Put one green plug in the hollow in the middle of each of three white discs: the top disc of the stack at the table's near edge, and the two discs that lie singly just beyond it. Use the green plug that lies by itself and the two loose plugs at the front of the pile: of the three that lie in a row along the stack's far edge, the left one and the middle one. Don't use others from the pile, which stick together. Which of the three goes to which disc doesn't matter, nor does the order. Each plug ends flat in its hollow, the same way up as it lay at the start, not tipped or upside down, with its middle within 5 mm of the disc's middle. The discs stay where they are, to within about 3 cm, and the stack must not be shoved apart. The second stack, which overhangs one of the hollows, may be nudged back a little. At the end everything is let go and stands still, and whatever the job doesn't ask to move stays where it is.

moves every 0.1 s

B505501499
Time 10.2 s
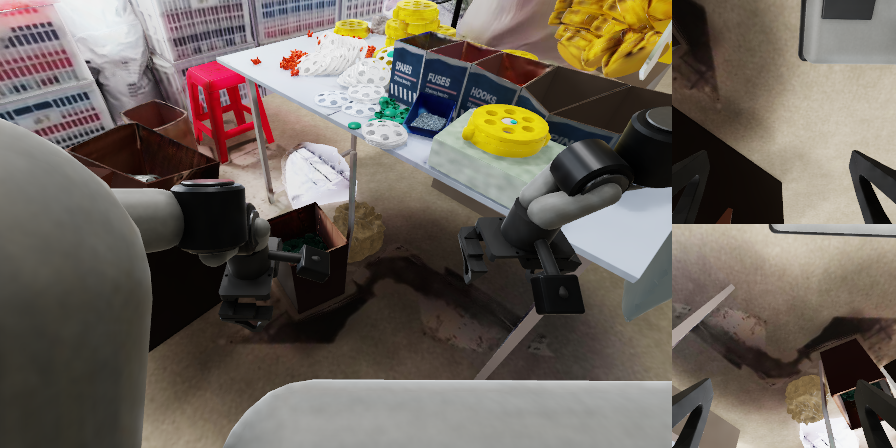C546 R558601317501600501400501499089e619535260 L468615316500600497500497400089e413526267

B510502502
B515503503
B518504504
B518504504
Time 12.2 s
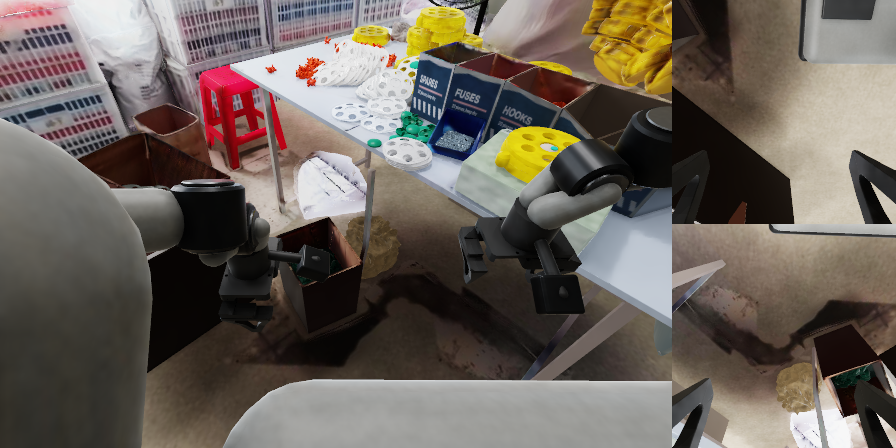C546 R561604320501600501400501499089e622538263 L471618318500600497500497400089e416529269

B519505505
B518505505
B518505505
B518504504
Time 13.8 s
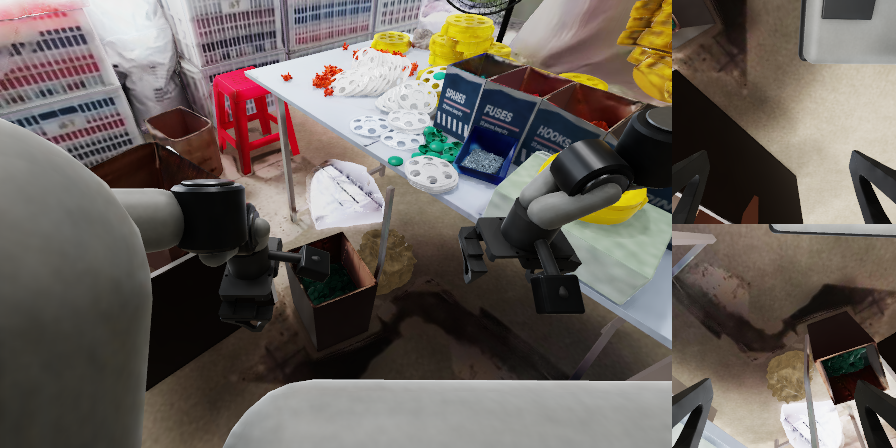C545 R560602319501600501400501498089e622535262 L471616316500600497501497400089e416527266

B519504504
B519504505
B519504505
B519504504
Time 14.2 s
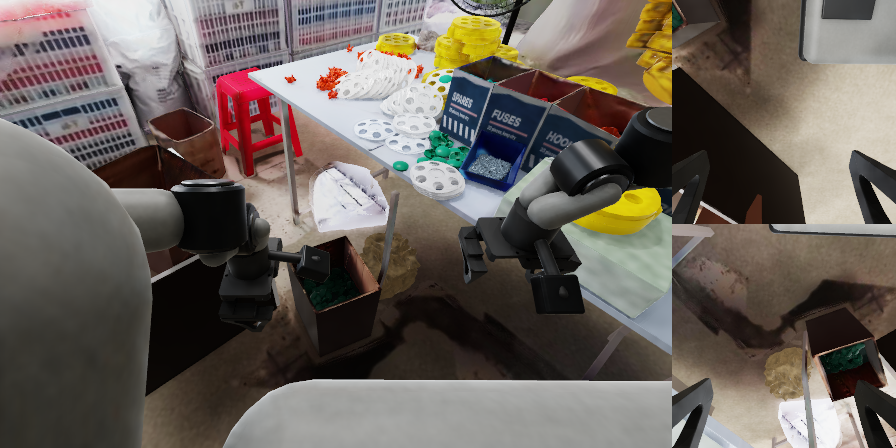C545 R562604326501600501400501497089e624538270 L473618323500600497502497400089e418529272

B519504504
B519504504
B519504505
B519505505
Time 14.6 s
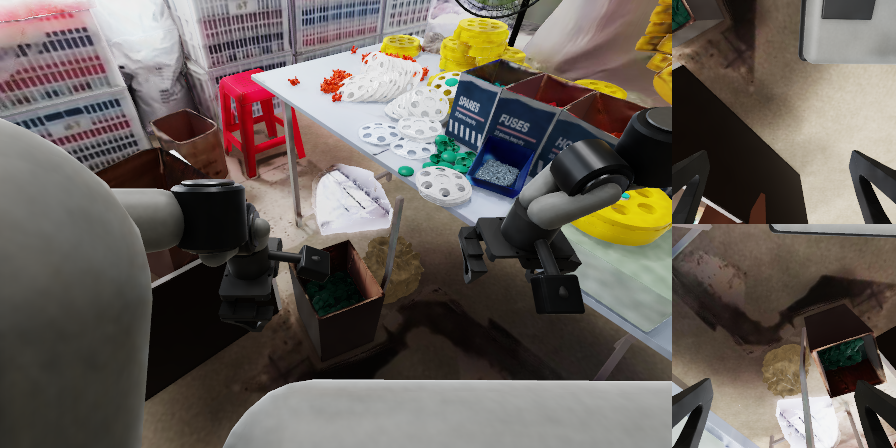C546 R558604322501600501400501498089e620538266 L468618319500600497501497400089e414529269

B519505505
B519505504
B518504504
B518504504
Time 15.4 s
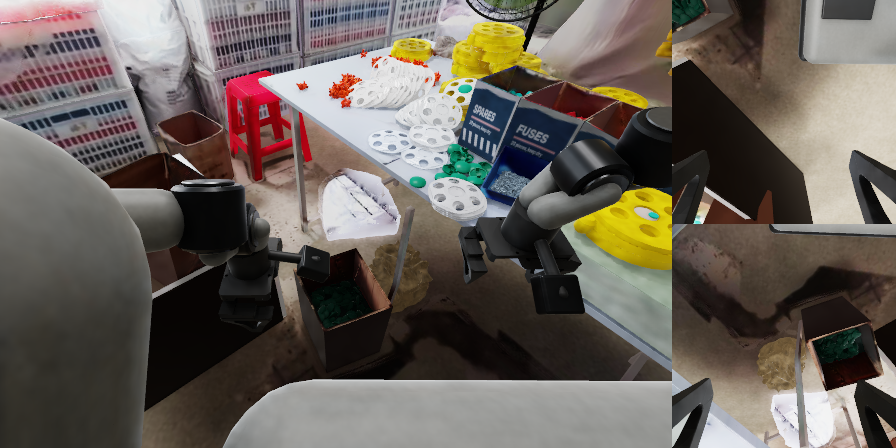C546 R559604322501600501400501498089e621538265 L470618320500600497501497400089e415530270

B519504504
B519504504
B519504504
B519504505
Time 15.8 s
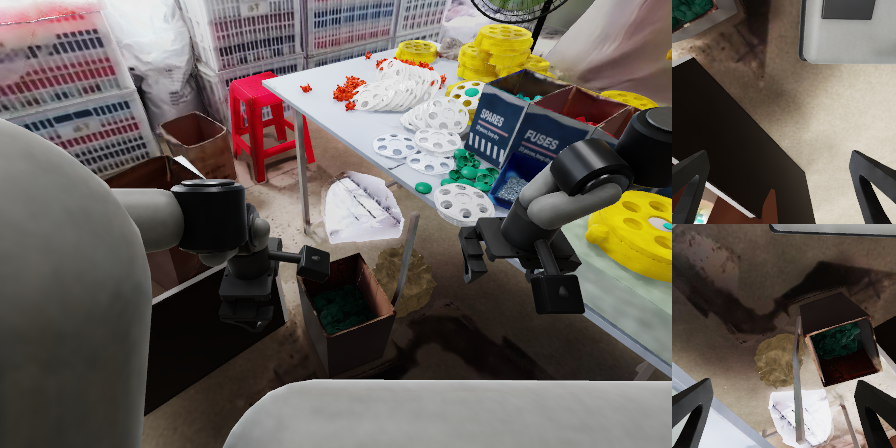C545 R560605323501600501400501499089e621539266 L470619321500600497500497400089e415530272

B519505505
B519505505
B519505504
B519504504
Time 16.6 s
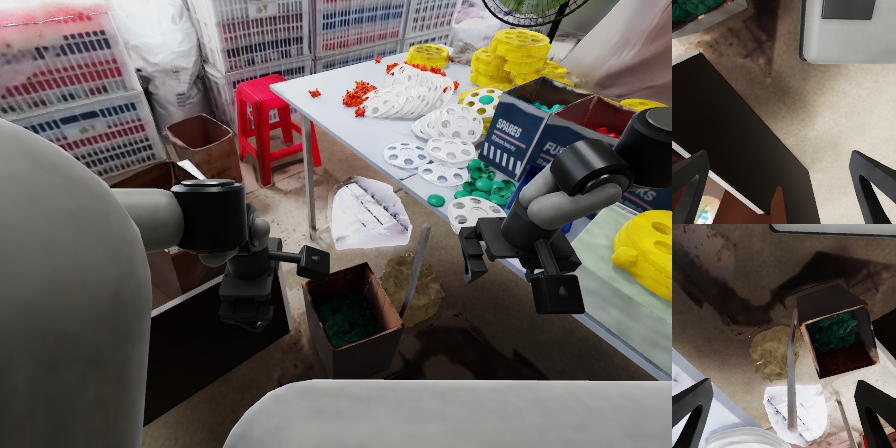C546 R558603322501600501400501498089e620537265 L469618319500600497501497400089e414529269

B518504504
B519504504
B519504504
B519504504
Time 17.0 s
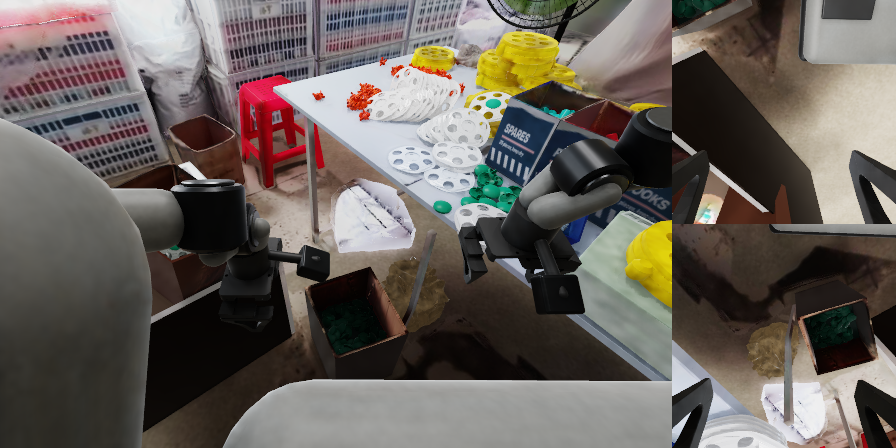C545 R561601325501600501400501496089e624535269 L471615320500600497503497400089e417526269

B519504505
B519504505
B519504505
B519504504
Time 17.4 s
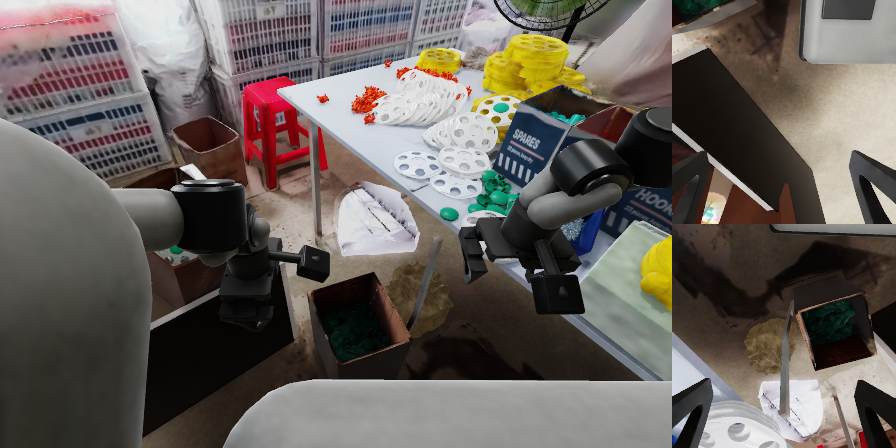C546 R562602320501600501400501499089e622536262 L472616318500600497500497400089e416527269

B519504504
B519505504
B519505504
B519505505
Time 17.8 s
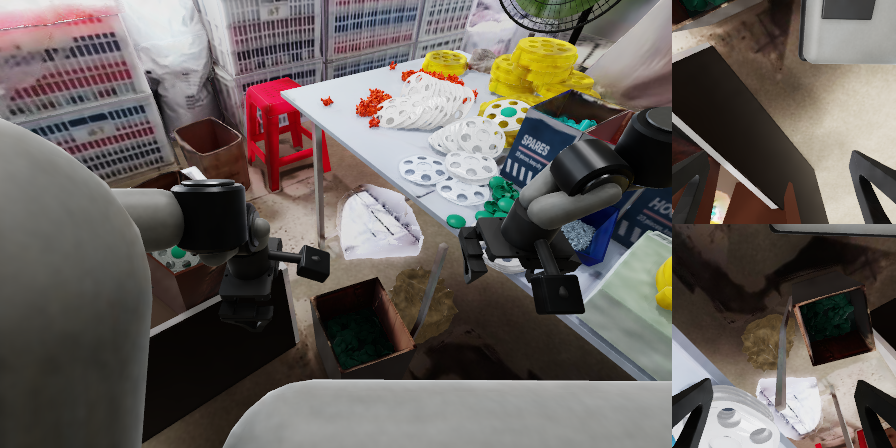C546 R560608323501600501400501498089e622542266 L471622320500600497501497400089e416533270

B519504505
B518504505
B518504504
B518504504
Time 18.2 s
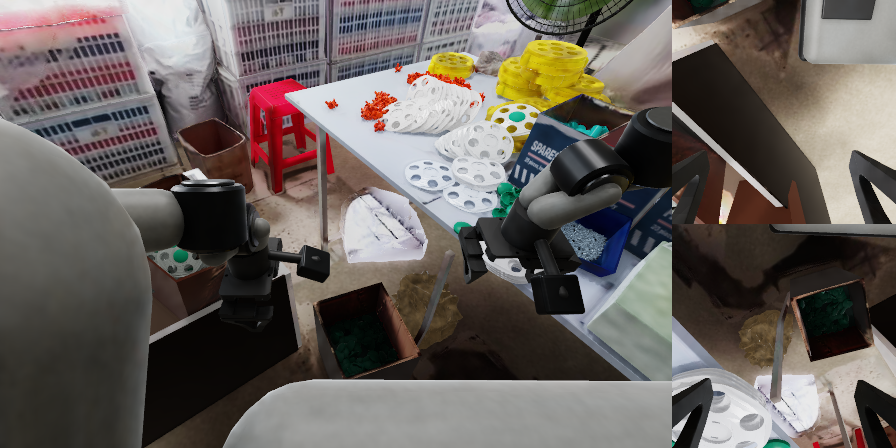C546 R560603322501600501400501498089e621537265 L470617319500600497501497400089e415528269

B519504504
B519504505
B519504505
B514503503
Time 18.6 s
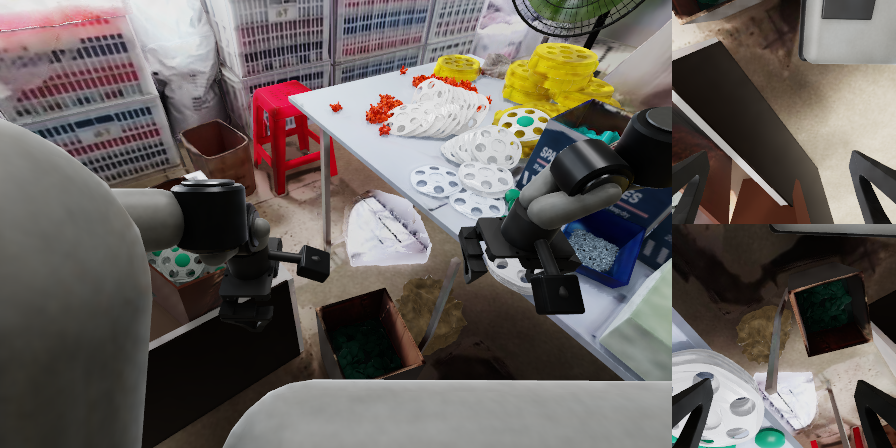C546 R561604321501600501400501498089e623538264 L472618318500600497501497400089e417529268

B509502501
B505501500
hold
hold
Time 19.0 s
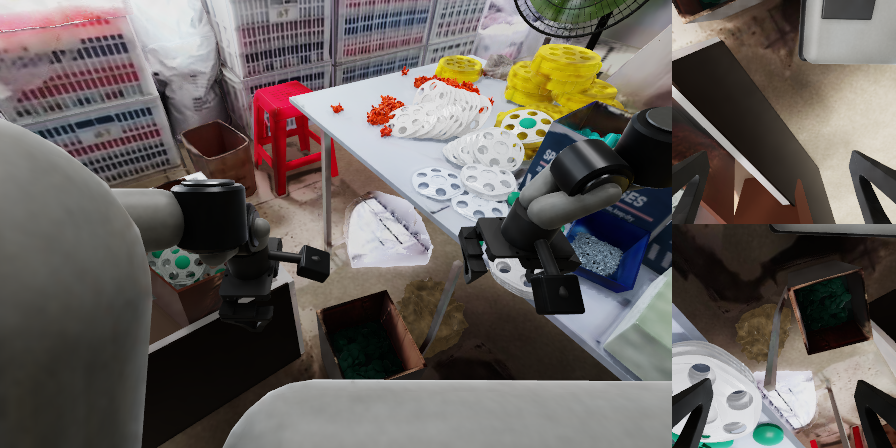C546 R561600320501600501400501498089e623534263 L471614317500600497501497400089e416526267

hold
hold
R501496508500499500460
R502491516500499500460
R504488532499498501469
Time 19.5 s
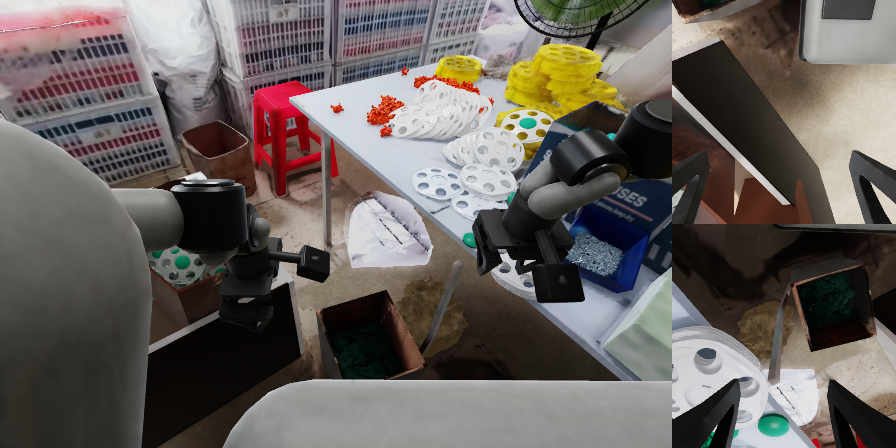C546 R563599325502600501400502497049e621536266 L471614317500600497501497400089e416526267

R504488543499496501489e484509532
R503493550500496501500e479505537
R502491551502494501500
R501495544502496501500
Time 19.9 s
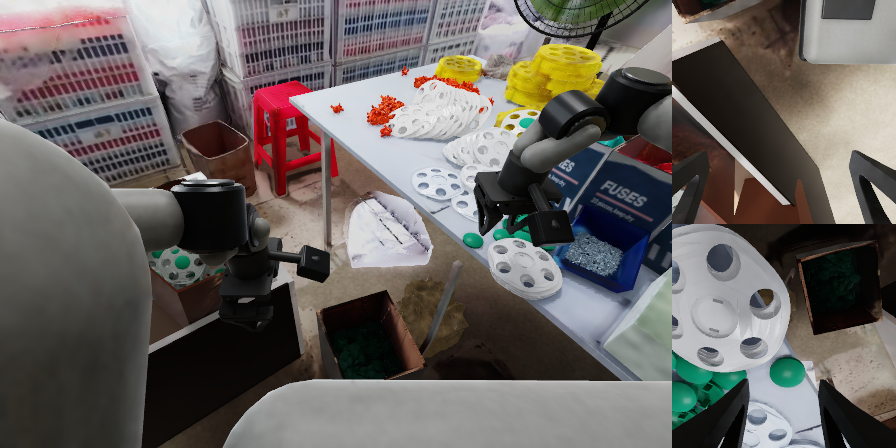C546 R567597344501600500400501493043e614540279 L471614317500600497501497400089e416526267

R498502532500497501500
R496506518500497501500e486496517
R496509509e491492510
R497503504
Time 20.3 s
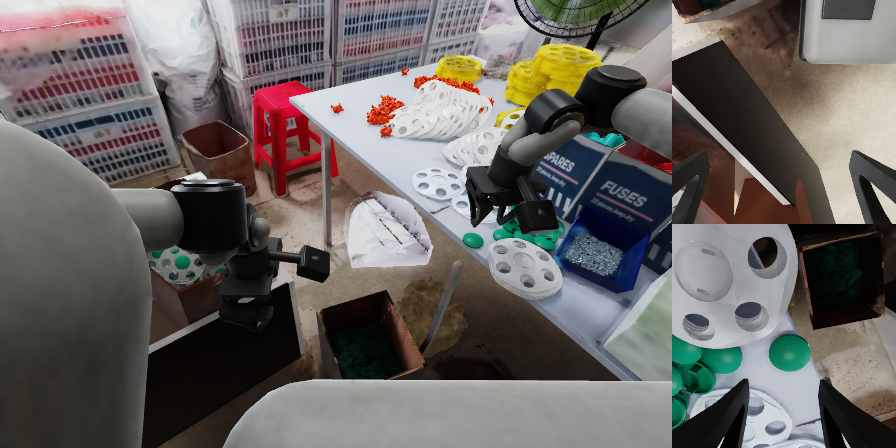C546 R566600349501600499400501490043e609540285 L471614317500600497501497400089e416526267

R499501503
R498501500
R497500500e498494502
R497499501e498493502
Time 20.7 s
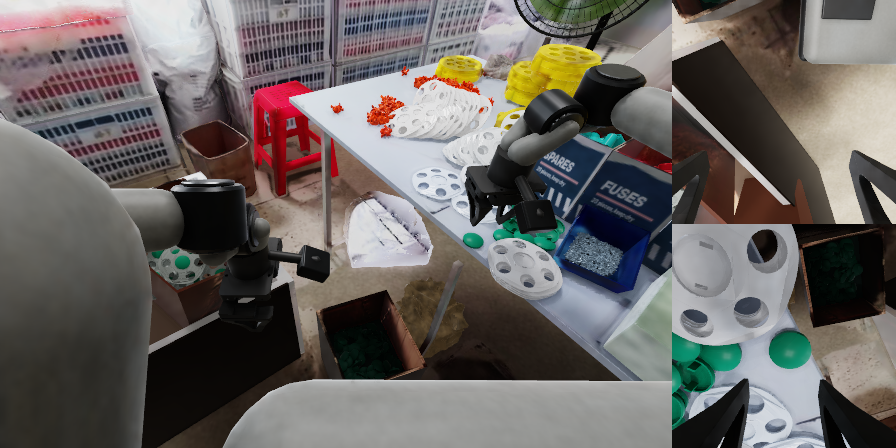C546 R566601350501600500401501490043e609540285 L471614317500600497501497400089e416526267

hold
R501498502
hold
hold
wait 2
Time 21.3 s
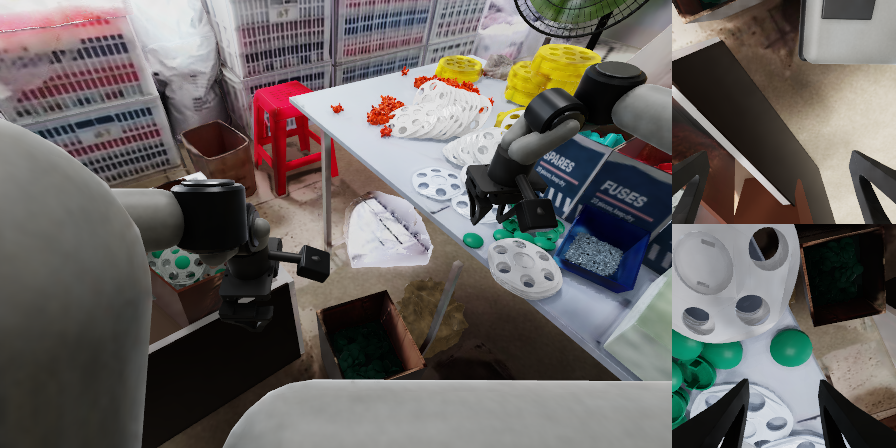C546 R566600351501600500400501490043e609539285 L471614317500600497501497400089e416526267

hold
hold
hold
R497507501
R495514502
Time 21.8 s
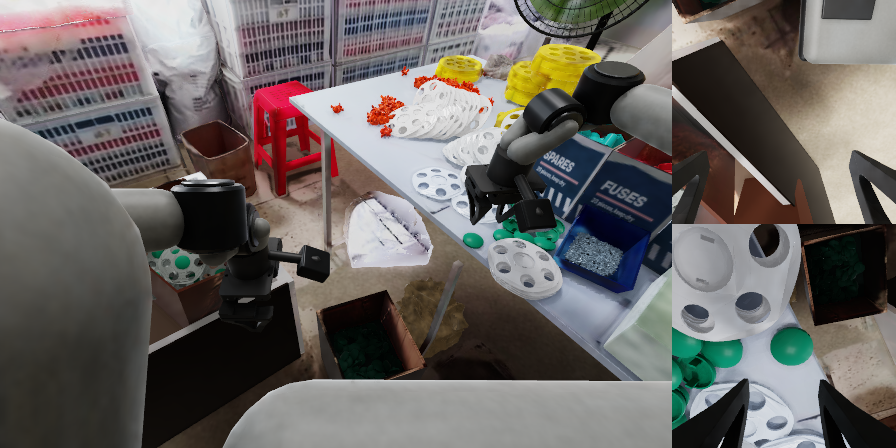C546 R566601351501600501401501490043e609539286 L471614317500600497501497400089e416526267

R494522502
R497529500e496511503
R499524499e497505502
R500517499
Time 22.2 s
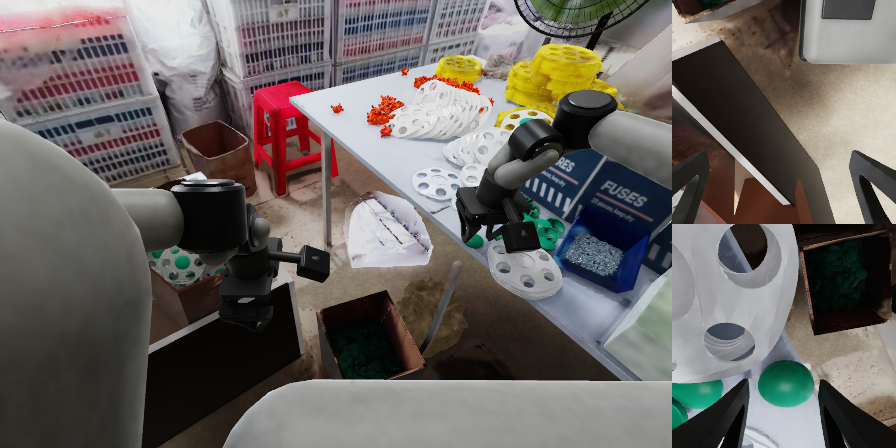C546 R565612350501600499401501489043e607544286 L471614317500600497501497400089e416526267

R498506503
R499504502
R499504500
R499501501
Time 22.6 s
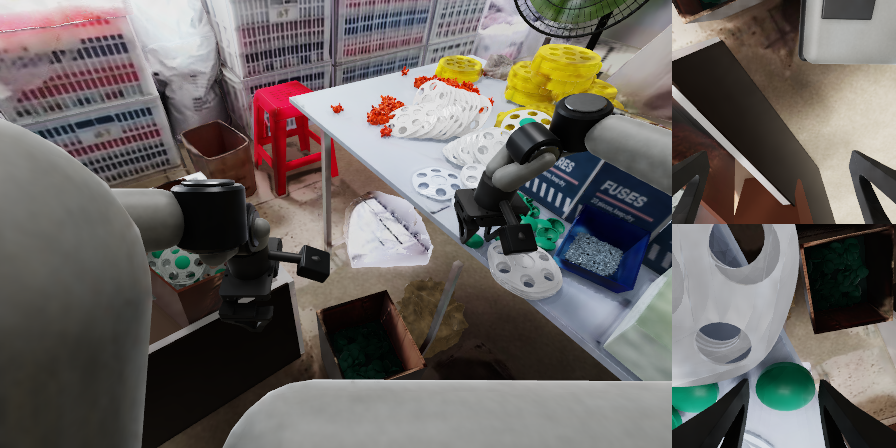C546 R565613351501600500401501489043e607545287 L471614317500600497501497400089e416526267

R499500502
R499499502
R500499502
hold
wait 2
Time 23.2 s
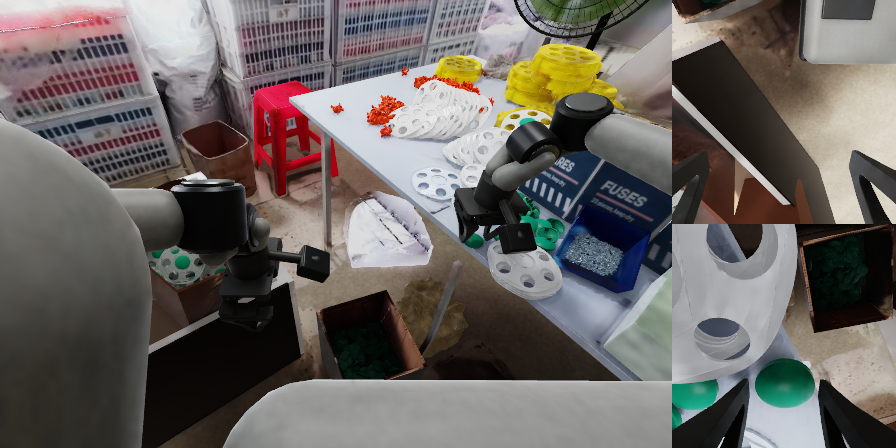C546 R565613351501600500401501489043e607545287 L471614317500600497501497400089e416526267

R500501500
R500502500
R500501500500500500484
R499501500500500500484
R499500500500500500491
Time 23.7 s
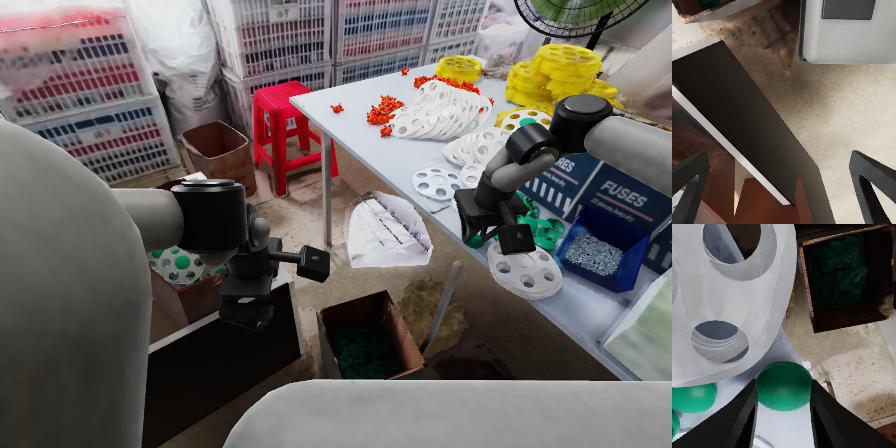C546 R565613351501600500401501490032e607545287 L471614317500600497501497400089e416526267

hold
hold
hold
R500500500500499500506
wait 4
R500490500
R501480500
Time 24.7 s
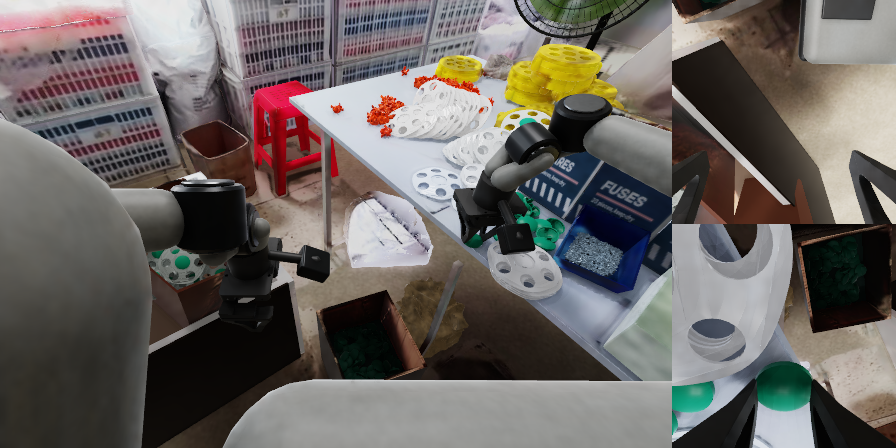C546 R564612351499600500401499489032e607544287 L471614317500600497501497400089e416526267

R500466507500508500500
R502457515500515498500
R500470529500529498500
R497487538501539498500e489484509
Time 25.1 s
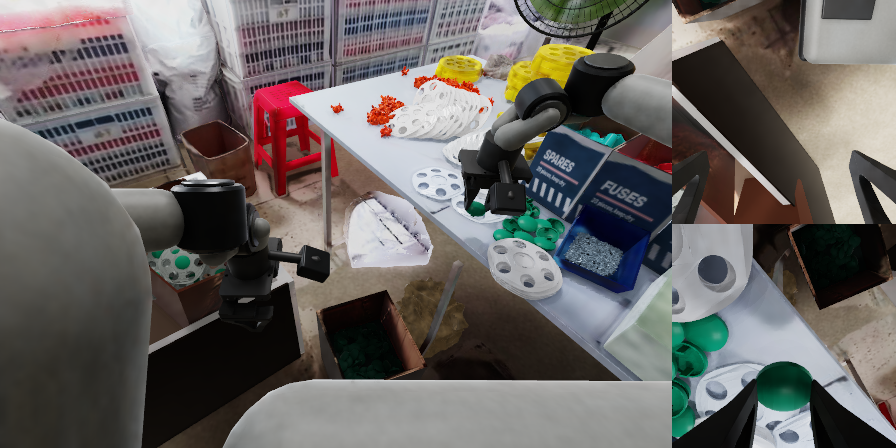C546 R564599358500600501401500512032e606535288 L471614317500600497501497400089e416526267

R493500538500542499500e486492513
R489500537499540501500
R488496540500541501500
R489496540500541500500
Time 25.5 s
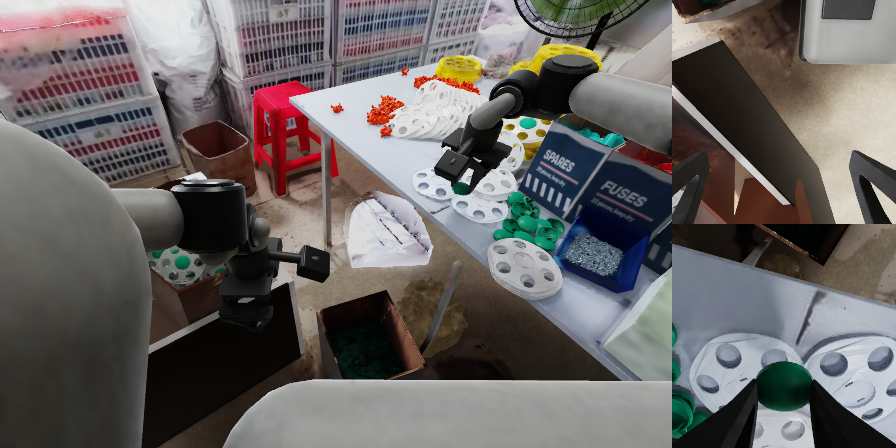C546 R562601374501600500426501567032e600535294 L471614317500600497501497400089e416526267

R487497537500539501500
R489498535499537500500e464497523
R490500529499531500500e463494521
R489500525500525500500
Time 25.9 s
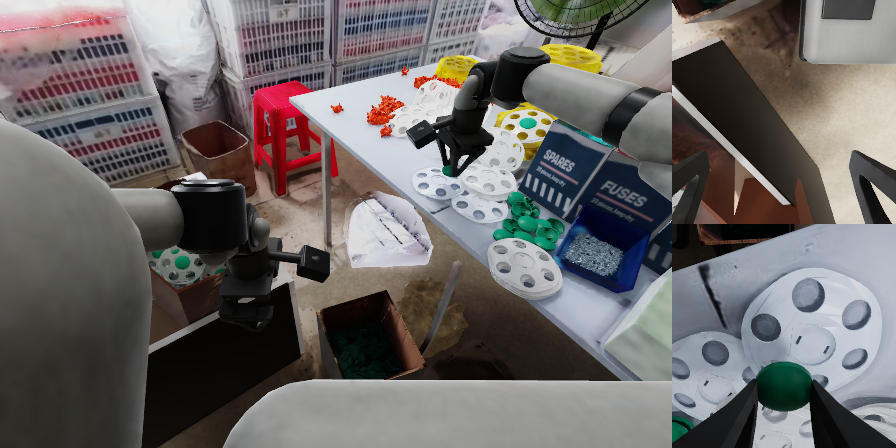C546 R560602390501600499475501597032e587536302 L471614317500600497501497400089e416526267

R489505515500514501500
R493509508500507501500
R498507503500503500500
R501505501
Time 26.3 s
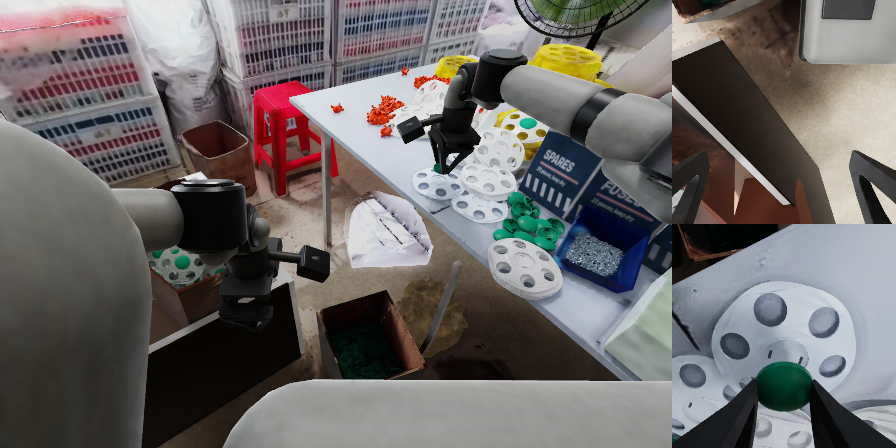C546 R557604393501600500485500599032e580537305 L471614317500600497501497400089e416526267

R499503499e497494501
Re498494500
hold
R498496501
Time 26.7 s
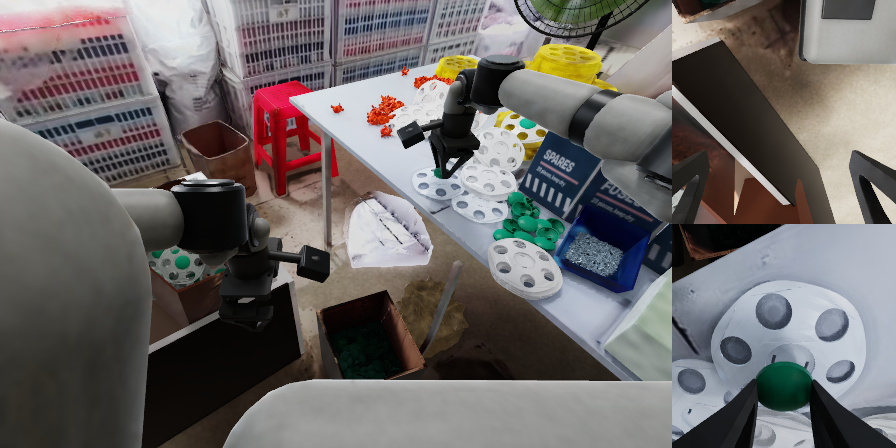C546 R558606392501600499485501599032e580536306 L471614317500600497501497400089e416526267

R498496501
R498496501
R498497500
hold
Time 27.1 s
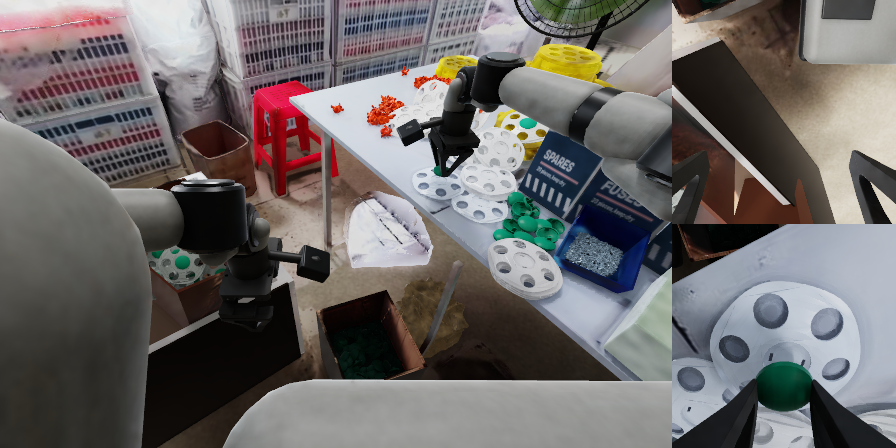C546 R557605393501600500485501599032e579536306 L471614317500600497501497400089e416526267

hold
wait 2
R500506501
R500512502
R500513502
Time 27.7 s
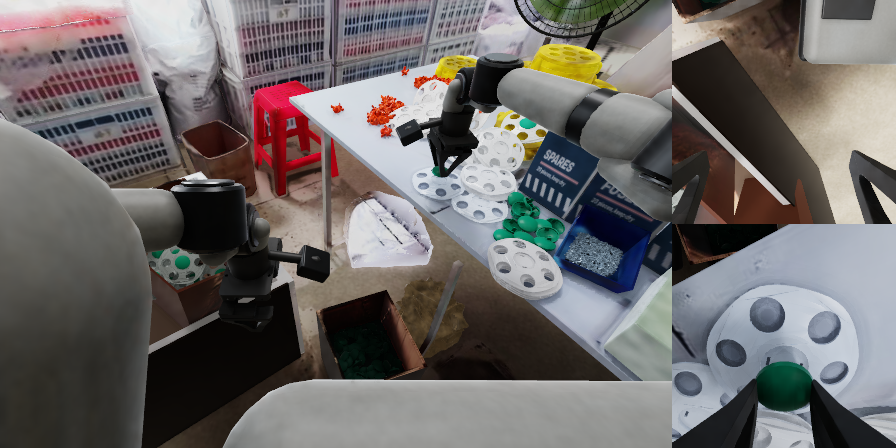C546 R557606393500600499486501599032e579537306 L471614317500600497501497400089e416526267

R500514501
R500510501
R500506501
R500503502
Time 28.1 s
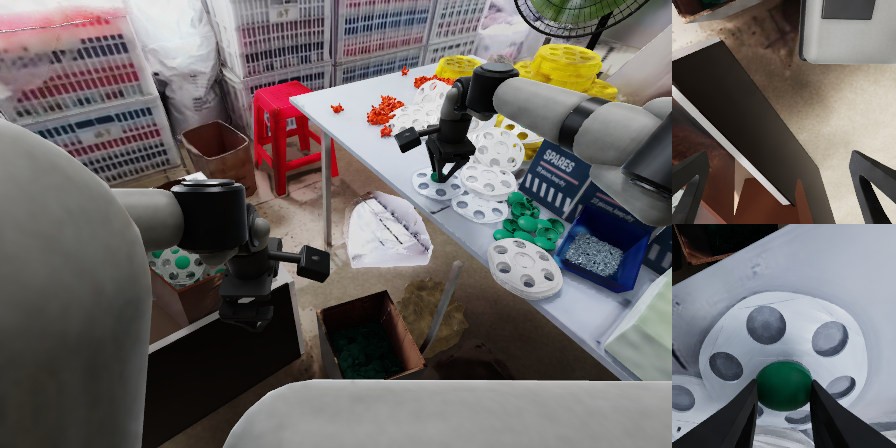C546 R557609393500600499486501599032e578538306 L471614317500600497501497400089e416526267

R501502502e497496501
R500502501e498496500
hold
hold
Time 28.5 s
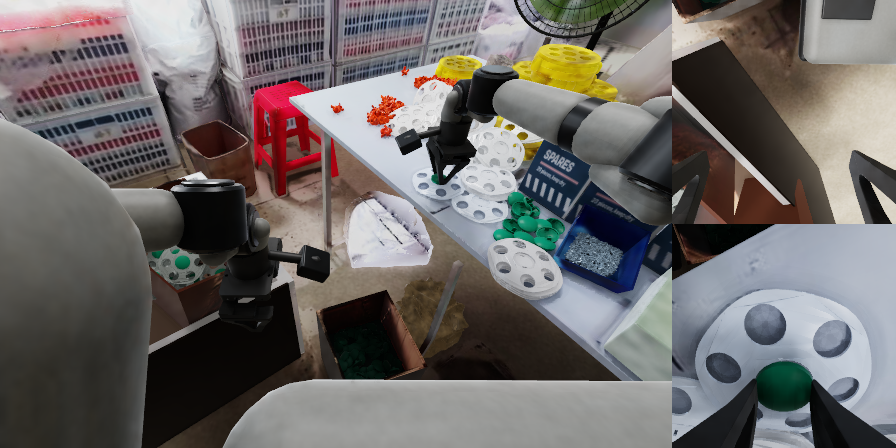C546 R558610393500600499486501599032e577538306 L471614317500600497501497400089e416526267

hold
R499500500501499500514
R500500500501500500513
R501500500500500500508
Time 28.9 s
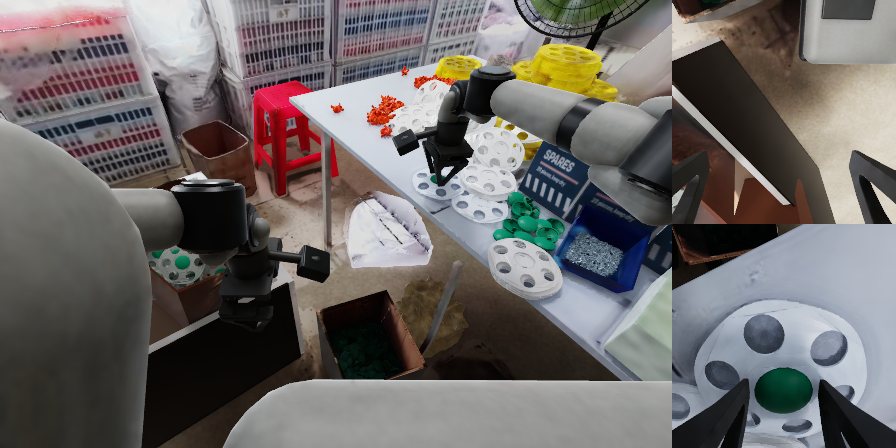C546 R556610393500600500485500599043e577538306 L471614317500600497501497400089e416526267

R503500500
R502500500
hold
hold
R501490500
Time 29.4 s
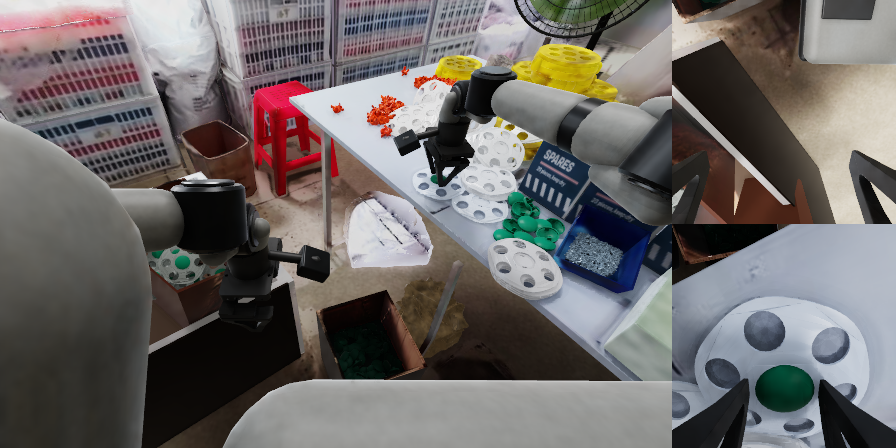C546 R557610393500600500485500599043e578537306 L471614317500600497501497400089e416526267

R501481500
R507474488500490500500
R515473474499480499500
R529485461499470499500
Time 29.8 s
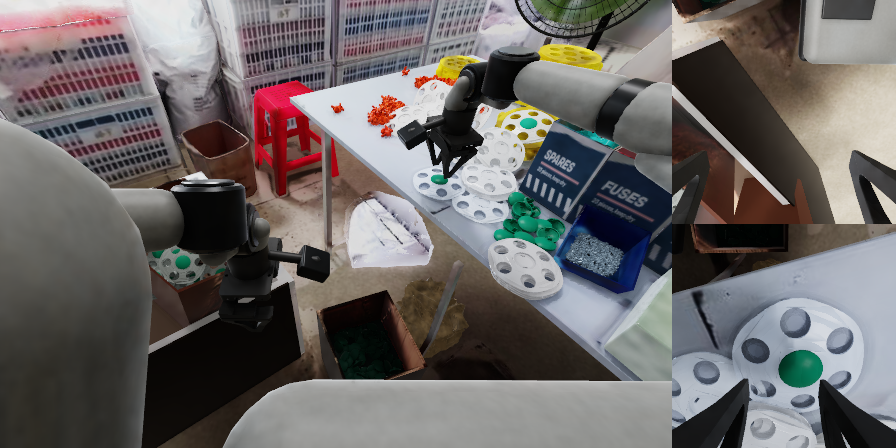C546 R557601387499600501463499593043e587532301 L471614317500600497501497400089e416526267

R537495455499465499500
R539501451500464499500
R534503450500463499500
R530502454500465499500
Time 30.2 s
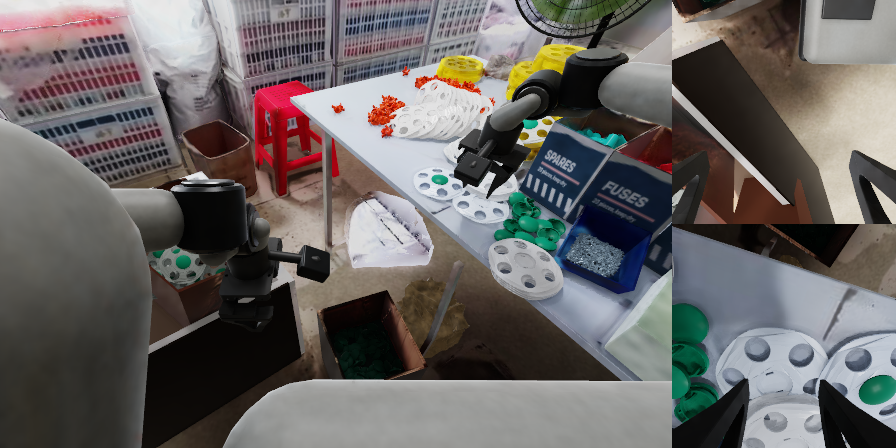C546 R569599368500600501420499560043e603526289 L471614317500600497501497400089e416526267

R529502458500467499500
R523508467499475499500
R518514474499482499500
R509516485499490500500
